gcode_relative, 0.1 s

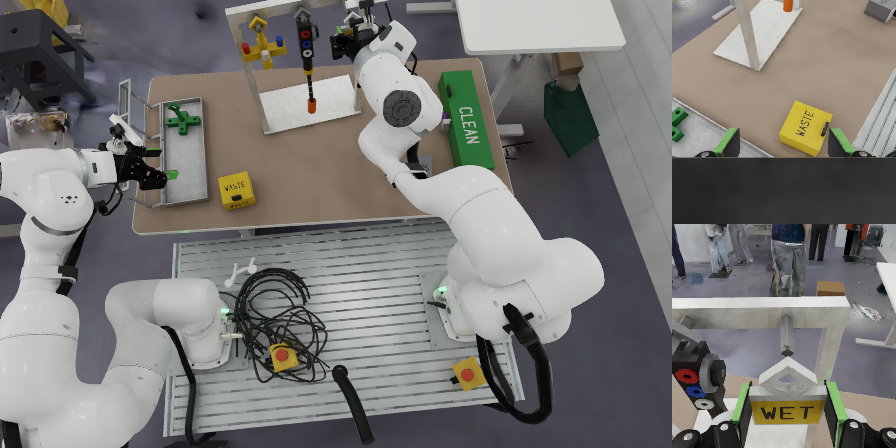R 543 -96 441, 93 15 -34, 16 -99 0, 62. L 339 395 264, 41 -58 -70, -82 -57 0, 80. Camera -182 3 1127, 34 -2 -94, -9 -100 -1

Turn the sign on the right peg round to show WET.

T1 G91 G1 X4.3 Y0.5 Z-0.7 A0.0 B0.0 C0.0 S21.7
T2 G91 G1 X0.0 Y0.0 Z0.0 A0.0 B0.0 C0.0 S80.0
